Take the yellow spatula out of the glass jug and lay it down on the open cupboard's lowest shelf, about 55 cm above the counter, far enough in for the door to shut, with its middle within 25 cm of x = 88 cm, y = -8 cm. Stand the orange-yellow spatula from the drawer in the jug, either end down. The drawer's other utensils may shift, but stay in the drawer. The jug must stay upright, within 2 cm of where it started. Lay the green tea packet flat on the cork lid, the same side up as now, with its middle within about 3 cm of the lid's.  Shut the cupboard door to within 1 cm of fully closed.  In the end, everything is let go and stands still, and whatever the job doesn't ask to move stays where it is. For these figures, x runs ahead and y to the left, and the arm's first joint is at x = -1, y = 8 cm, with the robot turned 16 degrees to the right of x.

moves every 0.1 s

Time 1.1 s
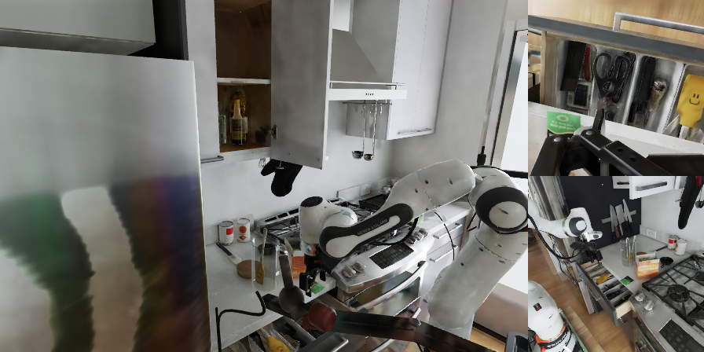C514 R545666487510599513433517428089e641561431

R494495510502500505500
R488489519505500509500
R478479537509500518500
R472471552513500524500
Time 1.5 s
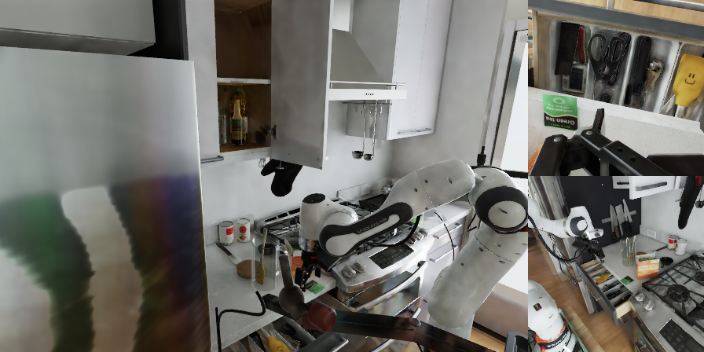C514 R538663492499598517431512429089e642561432

R470465563515499528460
R471463566517499530460
R472463567518499530460
R472465566518499530469
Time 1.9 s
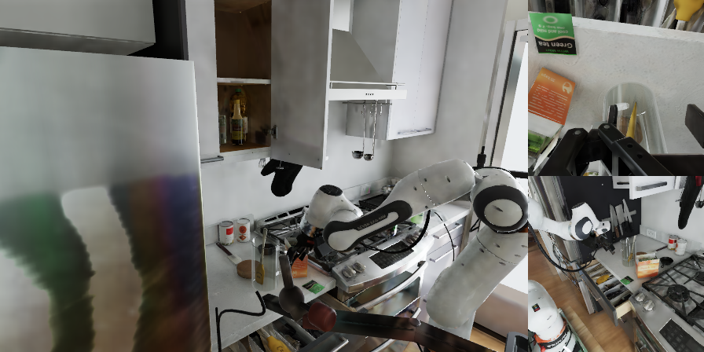C514 R526651512468589532428499430062e642561432

R470467565518499530479
R468470566517498529489
R467476564516498527500
R467480562515499526500
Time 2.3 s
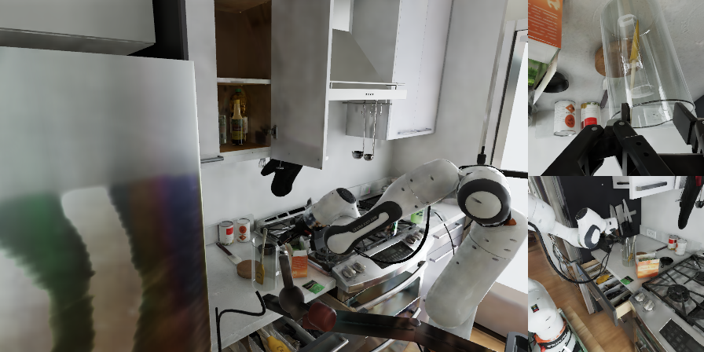C514 R517640531442568546430488429046e637560439

R470485554513499522500
R470487547511499519500
R474489535509498513500
R478491527507498510500
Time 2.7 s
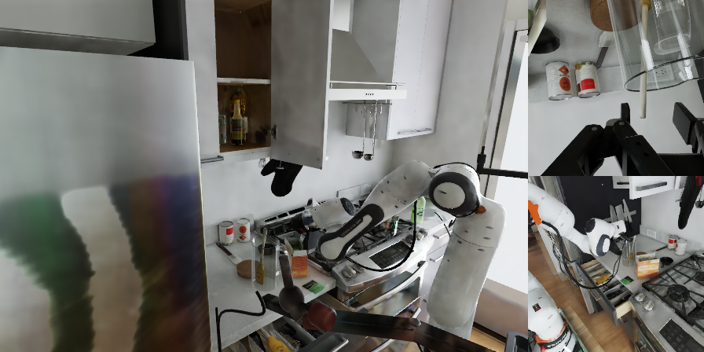C514 R510637544431550552433483428046e628560451

R484493516504499506500
R490495508502499504500
R493495503
R496495501
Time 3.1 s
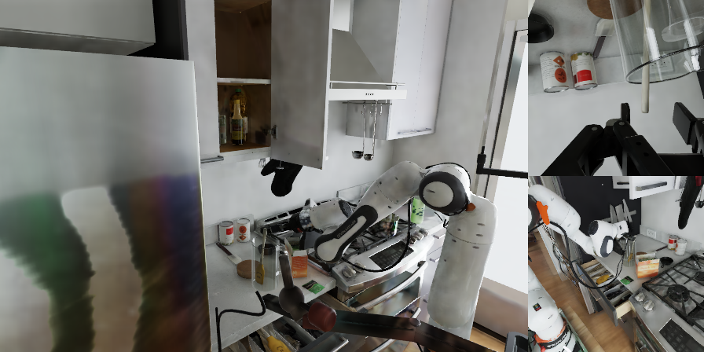C514 R507636546429547552434482427046e625561455

R497496501
R498497502
R499498502
hold
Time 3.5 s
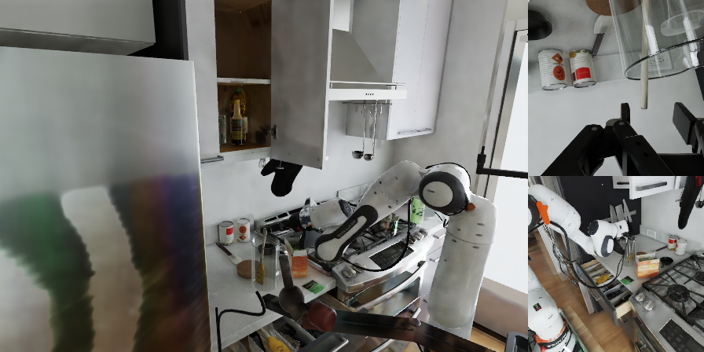C514 R507635547428546552435482426046e625561455

hold
hold
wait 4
R493504505
R486508509
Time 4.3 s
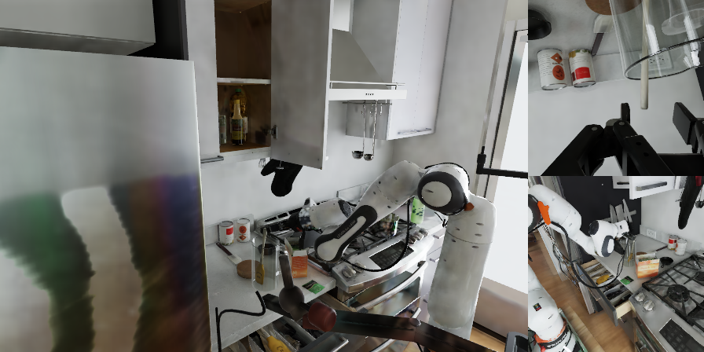C514 R506636547428546552435482426046e624561456

R480511514
R477514517
R479513516
R482511514
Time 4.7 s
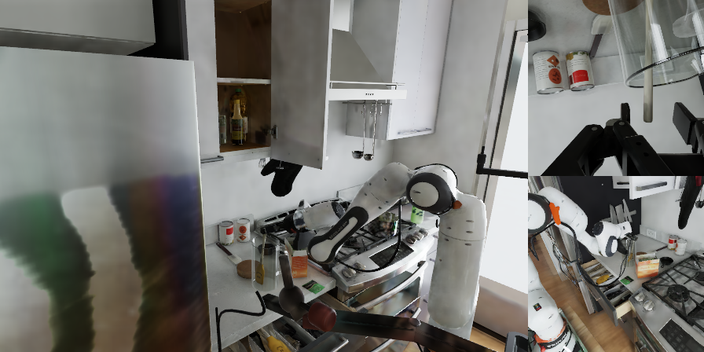C514 R501639551428546552435482426046e618563461

R488506509
R493502505
R496499503501501499460
R499498501501501499460
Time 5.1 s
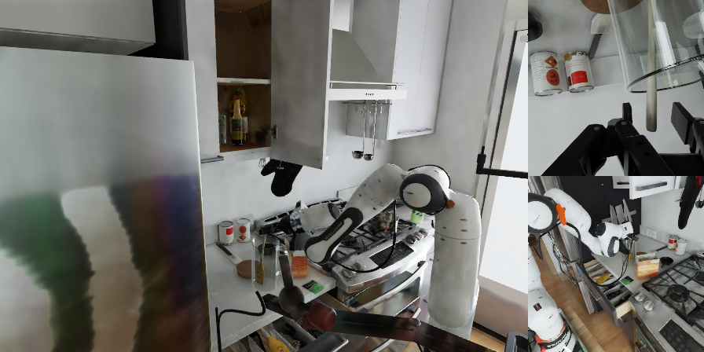C514 R499641553428546552435481426038e616564463

R500499500501501499460
R500500499500500499468
R501501499500500499477
R501501500500500499486
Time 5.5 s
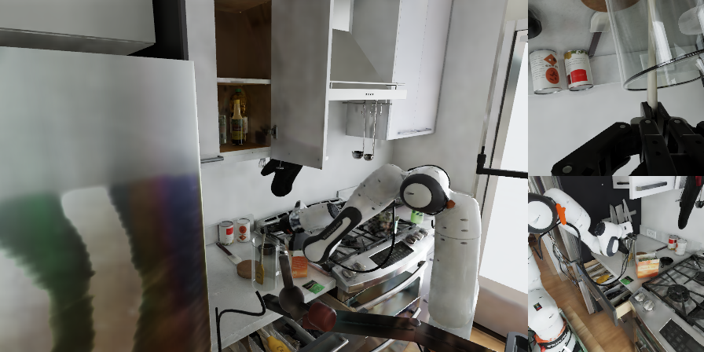C514 R498640552428546552435482426008e615564463

R502501501500500499493
R502501501500500499493
R502501501500500499493
R502501501
R502501501
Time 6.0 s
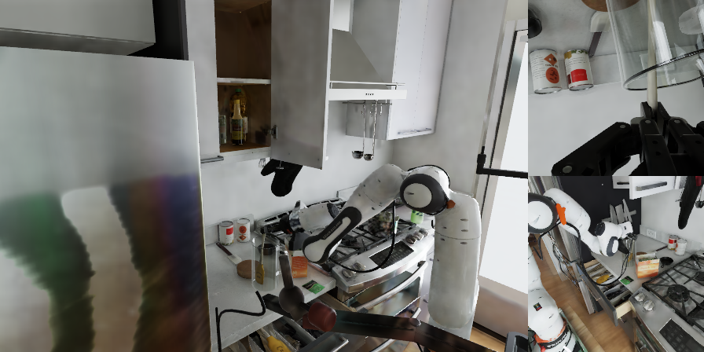C514 R498640552428546552435482426008e615564463

R502501501
R502501501
R502492497501500499493
R501482493503500499493
